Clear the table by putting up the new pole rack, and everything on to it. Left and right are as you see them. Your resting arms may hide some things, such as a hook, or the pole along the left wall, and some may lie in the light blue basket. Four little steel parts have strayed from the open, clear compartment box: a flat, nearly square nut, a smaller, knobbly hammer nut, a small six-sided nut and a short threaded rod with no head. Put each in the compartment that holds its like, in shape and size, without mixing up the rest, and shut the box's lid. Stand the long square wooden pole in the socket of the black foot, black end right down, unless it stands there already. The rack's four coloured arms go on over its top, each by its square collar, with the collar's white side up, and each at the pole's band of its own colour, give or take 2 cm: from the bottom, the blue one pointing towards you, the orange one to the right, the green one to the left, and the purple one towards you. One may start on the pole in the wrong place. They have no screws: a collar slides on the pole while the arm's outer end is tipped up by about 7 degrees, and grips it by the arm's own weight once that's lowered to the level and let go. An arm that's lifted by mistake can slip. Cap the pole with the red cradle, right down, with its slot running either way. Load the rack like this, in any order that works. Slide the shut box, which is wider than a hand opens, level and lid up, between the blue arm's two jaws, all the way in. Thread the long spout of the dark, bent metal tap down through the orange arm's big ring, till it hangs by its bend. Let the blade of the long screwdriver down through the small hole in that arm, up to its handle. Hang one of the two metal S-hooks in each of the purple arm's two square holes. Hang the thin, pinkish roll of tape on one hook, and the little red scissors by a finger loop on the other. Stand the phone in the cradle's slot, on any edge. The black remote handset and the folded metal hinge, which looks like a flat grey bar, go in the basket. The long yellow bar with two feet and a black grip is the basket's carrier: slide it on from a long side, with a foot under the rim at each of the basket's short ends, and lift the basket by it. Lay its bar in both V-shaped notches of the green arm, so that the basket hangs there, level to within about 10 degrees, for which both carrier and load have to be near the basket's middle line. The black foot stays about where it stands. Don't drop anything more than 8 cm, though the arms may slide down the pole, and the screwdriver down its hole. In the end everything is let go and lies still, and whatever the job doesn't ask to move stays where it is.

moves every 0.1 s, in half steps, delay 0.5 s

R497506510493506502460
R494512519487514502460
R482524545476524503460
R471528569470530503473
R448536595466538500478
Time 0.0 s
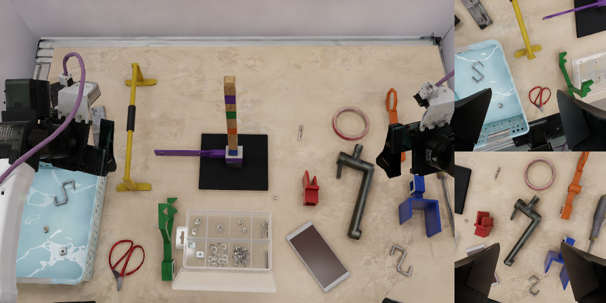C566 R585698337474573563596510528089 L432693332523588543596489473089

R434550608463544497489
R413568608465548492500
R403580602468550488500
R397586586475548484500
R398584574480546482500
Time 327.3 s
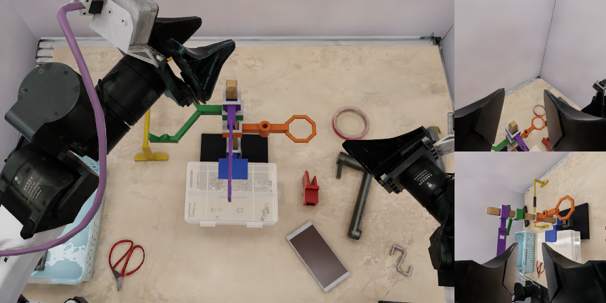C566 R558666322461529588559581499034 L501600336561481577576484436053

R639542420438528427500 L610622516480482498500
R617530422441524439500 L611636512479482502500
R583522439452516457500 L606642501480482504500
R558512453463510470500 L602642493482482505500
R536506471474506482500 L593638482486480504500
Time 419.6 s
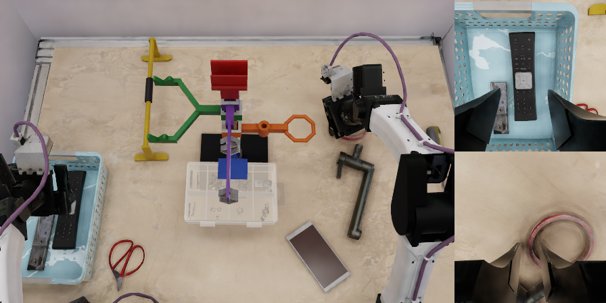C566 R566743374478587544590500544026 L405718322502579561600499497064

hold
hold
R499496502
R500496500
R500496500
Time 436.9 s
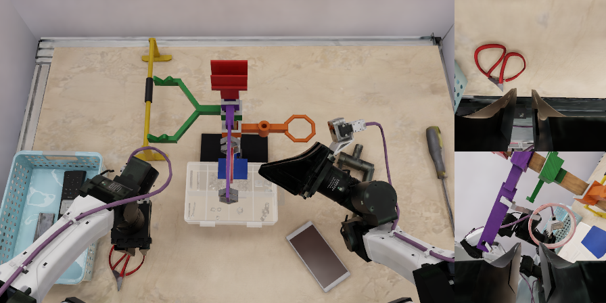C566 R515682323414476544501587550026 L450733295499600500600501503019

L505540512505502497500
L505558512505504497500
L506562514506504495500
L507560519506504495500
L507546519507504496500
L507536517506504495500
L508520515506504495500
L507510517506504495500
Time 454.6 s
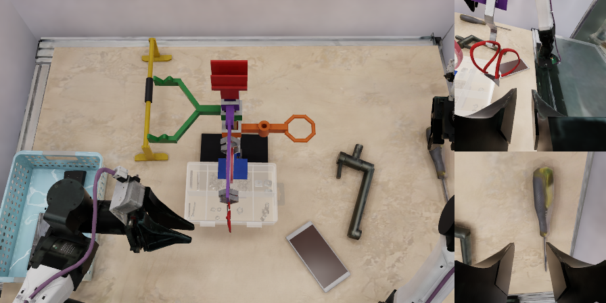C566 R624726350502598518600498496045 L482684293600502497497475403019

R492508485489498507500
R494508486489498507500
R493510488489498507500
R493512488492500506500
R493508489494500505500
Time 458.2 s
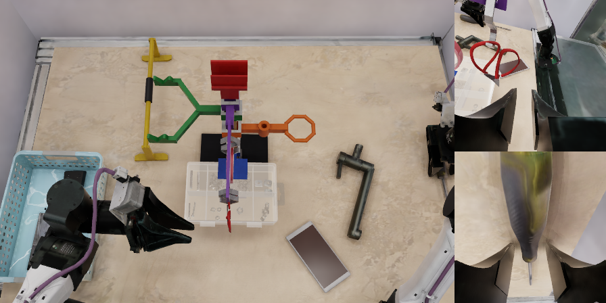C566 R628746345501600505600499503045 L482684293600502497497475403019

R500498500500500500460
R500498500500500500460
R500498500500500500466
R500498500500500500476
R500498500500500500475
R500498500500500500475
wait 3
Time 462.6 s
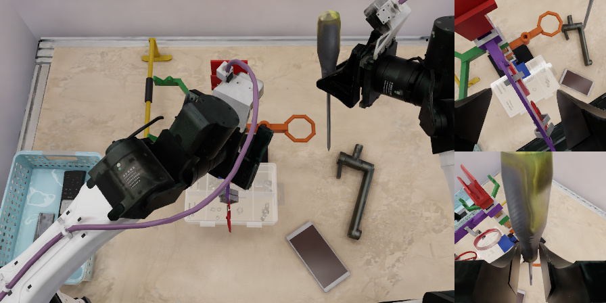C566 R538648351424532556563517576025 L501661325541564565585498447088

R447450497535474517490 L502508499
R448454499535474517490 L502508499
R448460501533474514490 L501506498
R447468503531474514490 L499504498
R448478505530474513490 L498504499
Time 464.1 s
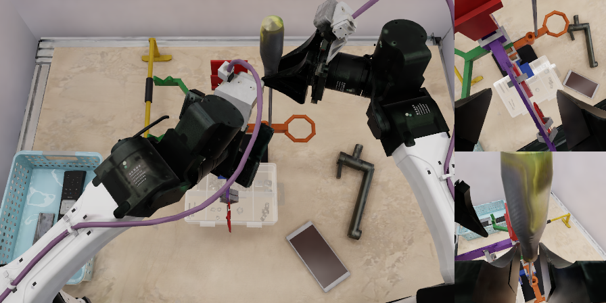C566 R514646351405507532532505595025 L501663326538565566587501450088

R496488501508496502490 L501496498
R498492501506498502490
R499496502
hold
hold
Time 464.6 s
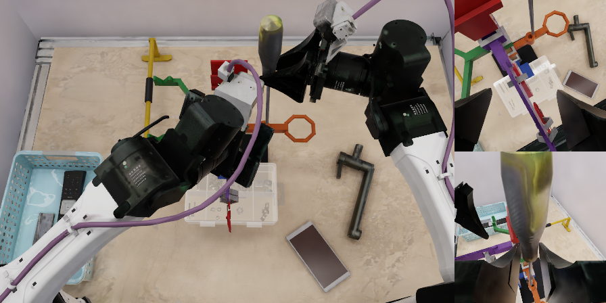C566 R514645351405505530530502595025 L501663326538565566587501450088

hold
hold
R502506501
R502512501499500502490
R502518501498498501490
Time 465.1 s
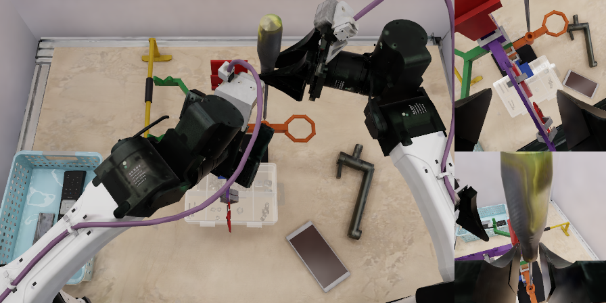C566 R513643351404503529529499596025 L501663326538565565586500450088

R504524501
R504512499
R504504499
R503498497
R503496497
R505498497
R505498497
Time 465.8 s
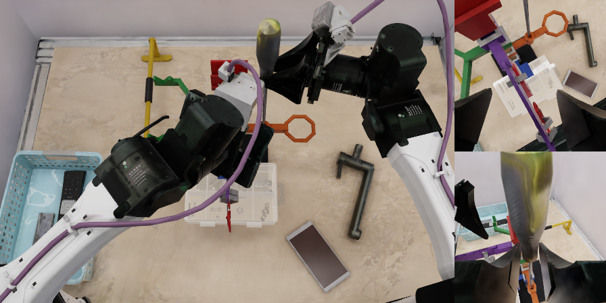C566 R513647351404503528528501596025 L501663326538565565586500450088

R503496497
R503494497
R503494497
R503494497
R503494497
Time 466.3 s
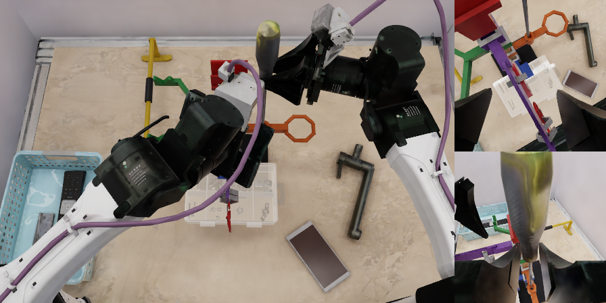C566 R513648351404503527527501596025 L501663326538565565586500450088

R502494499
R502494499
R503492497
R505492497
R507490498
R507488498504502501490
R505488497
R501488496
R501492496
R501494498
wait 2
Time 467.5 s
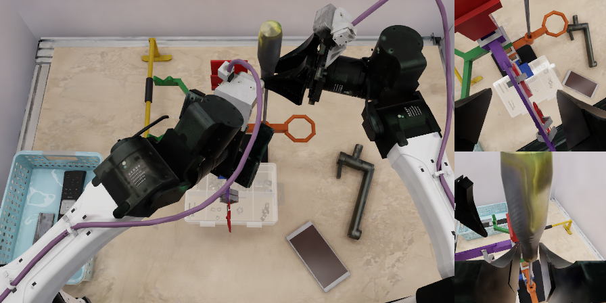C566 R514647351404502528528501596025 L501663326538565566586500450088

hold
R500502500
R499508502
R499516504
R499520504
R499520504
R499518502
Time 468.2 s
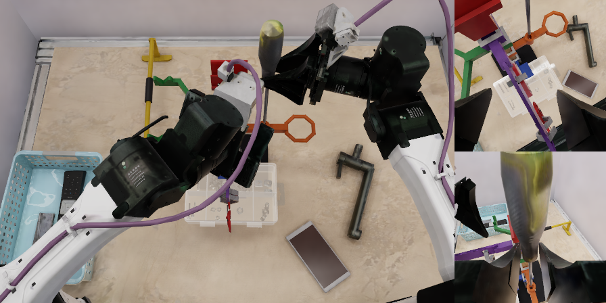C566 R514646350404502528528500596025 L501662326538565566586500450088

R499516502
R499516502
R499520502
R499526502
R499532504504500501490
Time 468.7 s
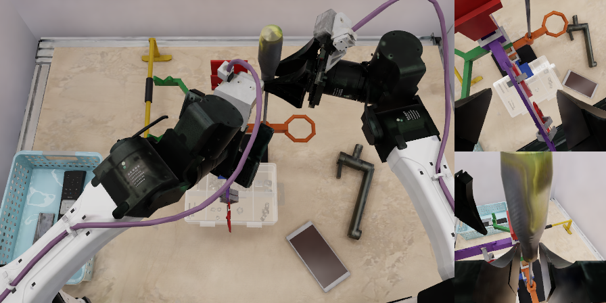C566 R514650350404502528528500596025 L501662326538565566586500450088

R499532504
R499544504506500502490
R501554504508500502490
R501568504506500502490
R501570504506500500490
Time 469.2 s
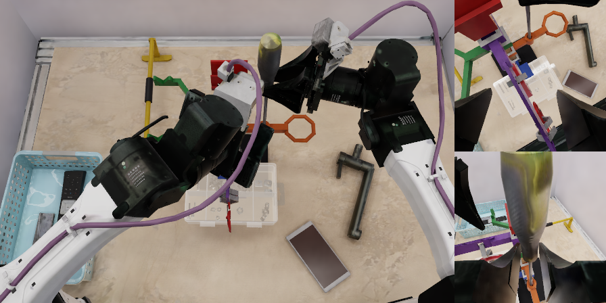C566 R514655350404502528528501596025 L501662326538565566586500450088

R500564506506500500490
R498562506
R498564508
R498566508
R497568510
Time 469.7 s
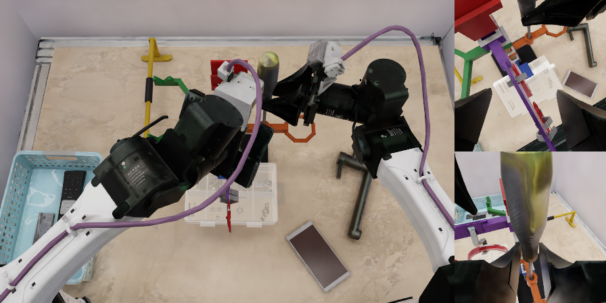C566 R514667350404502528528500596025 L501662326538565566586500450088

R497570511
R496572513494500498490
R498570514494500498490
R498566512492500498490
R497562510492498498490
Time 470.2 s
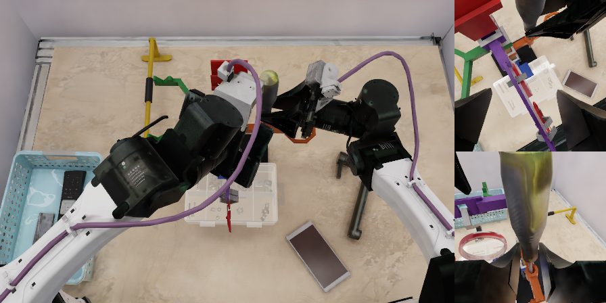C566 R514675349404500528528497596025 L501662326538565566586500450088

R498552508492498498490
R498542508492498498490
R498534508492498498490
R496532507492498498490
R496532507492498498490
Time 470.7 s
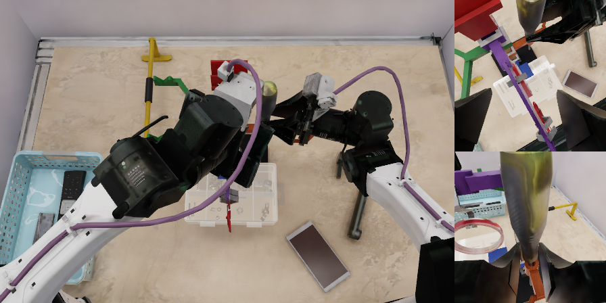C566 R515683349404500529529497596025 L501662326538565566586500450088

R498532508492498498490
R498528506492498498490
R499518504
R500506500
R500506500
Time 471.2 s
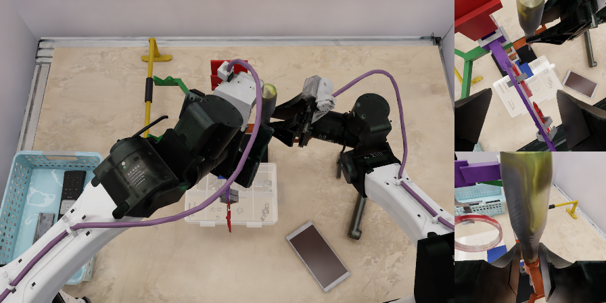C566 R515685349404500528528497596025 L501662326538565566586500450088

R500504500
R498504499
R498504499
R500504500
R500504500
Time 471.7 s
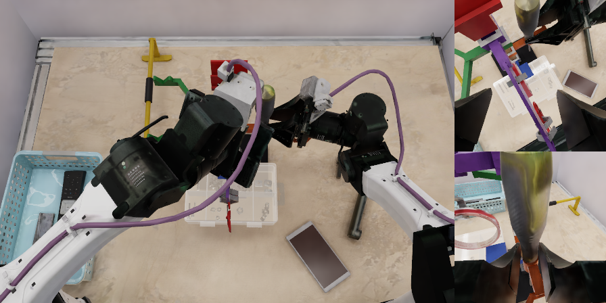C566 R514688350404501528528499596025 L501662326538565566586500450088

R500504500
R500504500
R500504500
R500504500498500499521
R500504500498500499521
R498504499498500499521
hold
R500490500
R500490500
R500490500
R512490495
R524492488504498501500
R550492479
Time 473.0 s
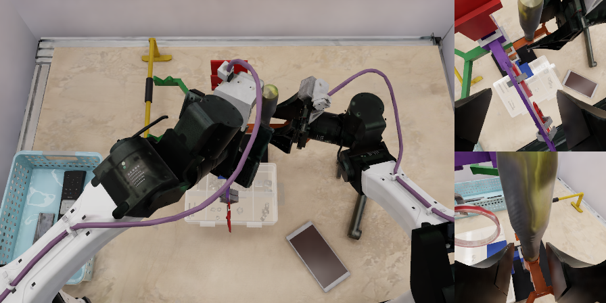C566 R514690350404503527527502596046 L501662326538565566586500450088

R573492472
R572486469504500499500
R558480474506500500500
R530482476506496500500
R513496479
R505504483
R502506486
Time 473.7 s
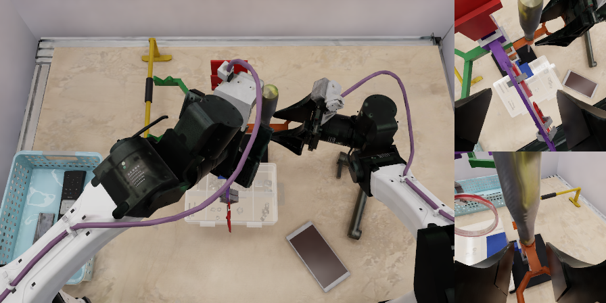C566 R524690349404503529529503596046 L501662326538565566586500450088

R503504489
R503504489
R503502490
R502498494
R501494496
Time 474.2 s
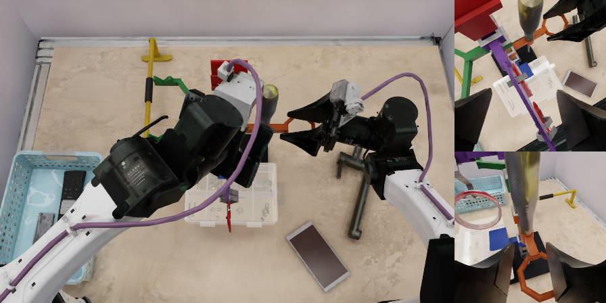C566 R527688348404502528528500596046 L501662326538565566586500450088

R501496498
hold
hold
hold
hold
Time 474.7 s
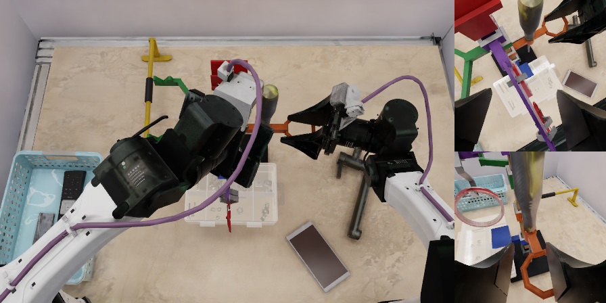C566 R527688346404502527527500596046 L501662326538565566586500450088

hold
R503502509487508500500
R507504517475514499500
R519496529457528498500
R526480539445538494500
R540456539434552491500
R553446531422562487500
R569450500413570482500
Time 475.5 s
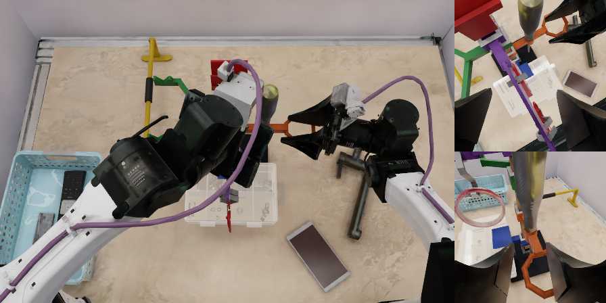C566 R527689346404504528528503596046 L501662326538565566586500450088

R579462472408574479500
R590490458407576474500
R595512453408578472500
R601552470411578469500
R605580485414576466500
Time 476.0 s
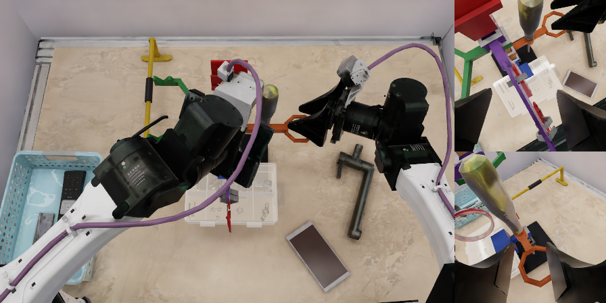C566 R534680352415521548553530580046 L501662326538565566586500450088

R605622519417574465500
R603652546420570461500
R601672553427564459500
R599672553435558458500
R596660541444552456500
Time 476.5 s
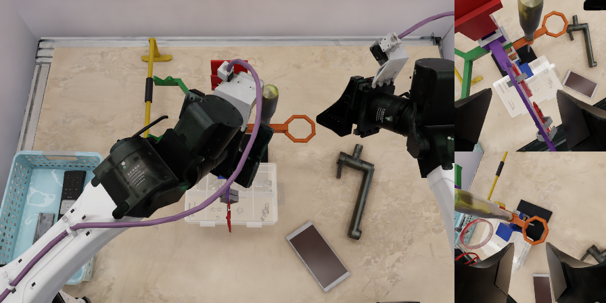C566 R549676346445557561583545533046 L501662326538565566586500450088

R592646534452546457500
R580622526461538461500
R570606517467532465500
R552574514477524472500
R540552512484518478500
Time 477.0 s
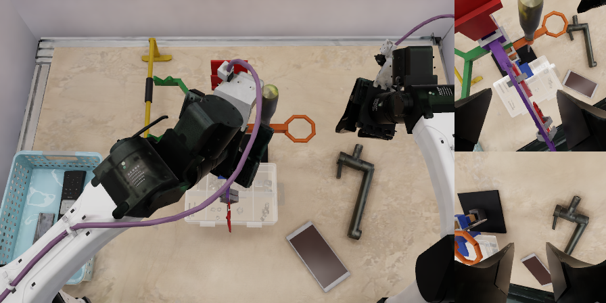C566 R565707353480591538595527484046 L501662326538565566586500450088

R526528512492512485500
R517514511495510490500
R514508510498508493500
R512506510498508493500
R510510507498506493500
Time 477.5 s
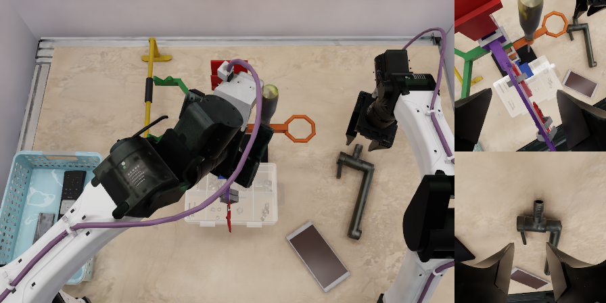C566 R576727354501598518594505466046 L501662326538565566586500450088

R510510507498506493500
R508510507497506495500
R505508506
R501502502
hold
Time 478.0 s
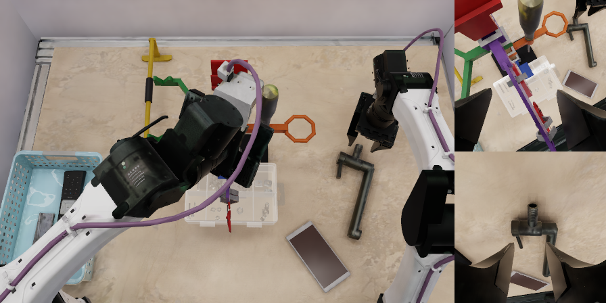C566 R577727355504598517593502465046 L501662326538565566586500450088

hold
hold
hold
R498508506
R499518510504498501500
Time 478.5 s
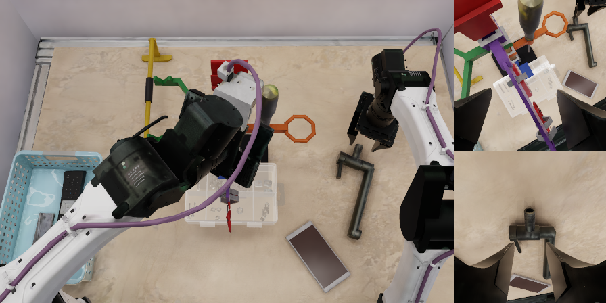C566 R578729355507599516592500462046 L501662326538565566586500450088

R500532513
R502548515
R502564513
R503572509
R504572507
R504568507
R505558506
R503550503500498500500
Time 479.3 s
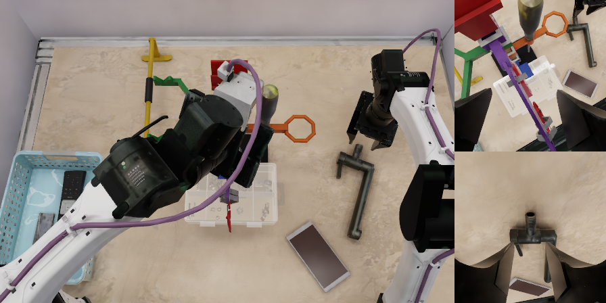C566 R578732357507598517592500462046 L501662326538565566586500450088

R503538503
R502526501
R502520499
R502516499
R503514497
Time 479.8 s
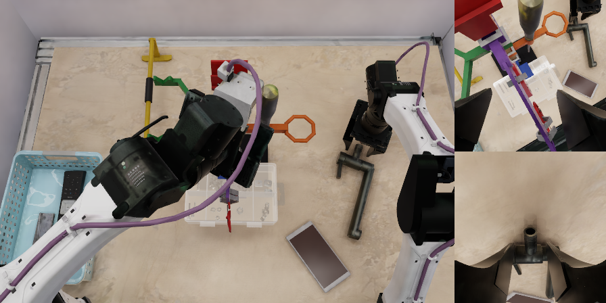C566 R579741357507598516592500461046 L501662326538565566586500450088

R503516497
R501514496
R501510496
R501506498
hold
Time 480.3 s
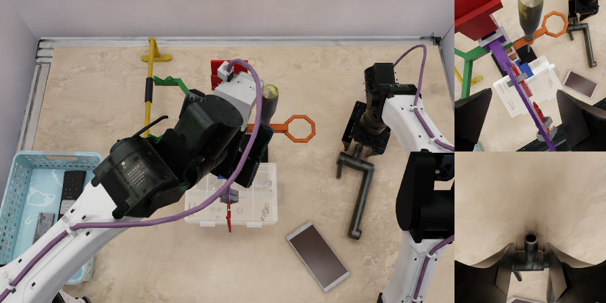C566 R579743358507598516592500461046 L501662326538565566586500450088

hold
hold
R498500499499500502460
R498500499499502502460
R498500499499502502465
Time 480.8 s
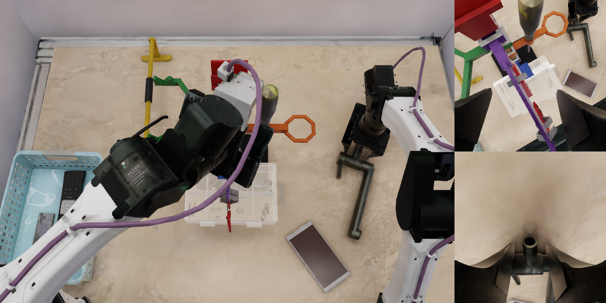C566 R579745358507598516593500462046 L501662326538565566586500450088

R498500499500502500482
R498500499500502500482
R498500499500502500482
hold
hold
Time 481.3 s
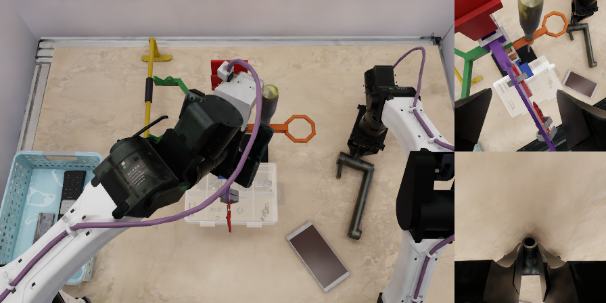C566 R579745358507598516593500462019 L501662326538565566586500450088

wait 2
R498488493498500501490 L495490496503498503500
R499476489496500501490 L489478495507494504500
R493444496501502504490 L490438491521486500500
R489412501504502507490 L495404488535480496500
R479364529525504520490 L548404487551470484500
R466322557547506533490 L592420492562462475500
R460280565566508543490 L627482486557460469500
R456244570581506549490 L643532484550458467500
R451220565589502550490 L619566479538462472500
R450216554591498550490 L596572472529466471500
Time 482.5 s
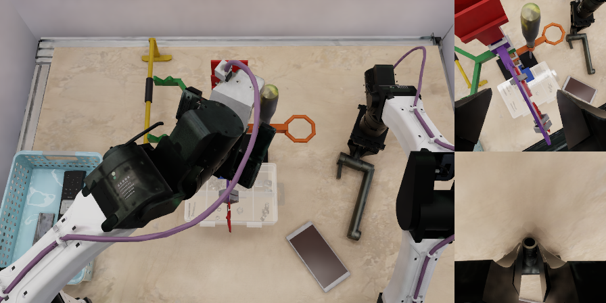C566 R579742358506599515592500461019 L502650323537554576588504453088

R448222534588492549490 L562560473521474479500
R447226517584486546490 L538546476515480484500
R445224496585480544490 L520528489510484488500
R442218478586476540490 L511526499506488495500
R439206461595468539490 L505526504502490499500
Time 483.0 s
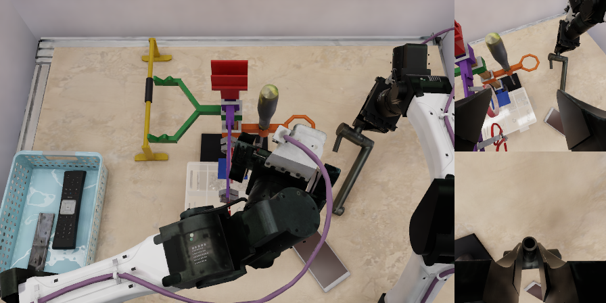C566 R575713367488588547586533461019 L526656314532527591594505465088

R436198448600462536490 L505528504501494502500
R432196434609452533490 L508532502501496504500
R431196423615444526490 L508534502500496506500
R430212412622434518490 L506532502498496508500
R430222400629426509490 L506524500498498506500
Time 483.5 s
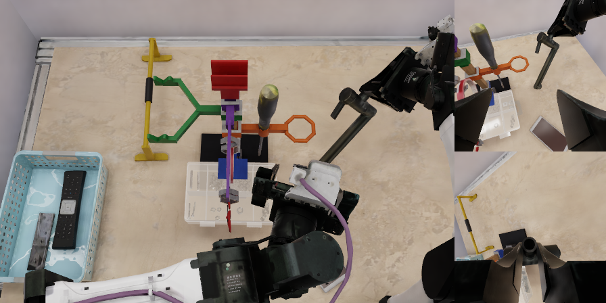C566 R570680367470563572577560480019 L530657311528518594596499472088

R428256385628418497490 L502514499
R423274366629412487490 L497504497
R428310345628414471490 L496500499
R431350325624416456490 L496498499
R447398330612428446490 L496498499
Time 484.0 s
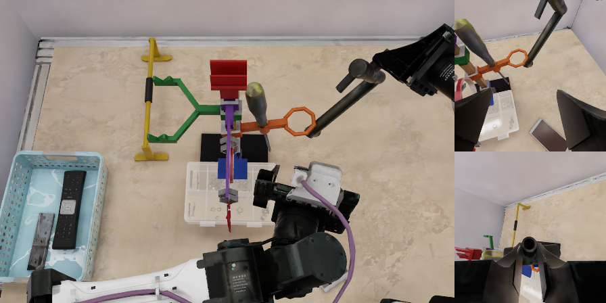C566 R566647361449519584568569526020 L531661311526518595597500474088

R464440343599444440490 L496498499
R481460375583464447490 L496498499
R487466404565480459490 L498496499
R485458431549490475490 L498496499
R486450448539498487490 L498494499
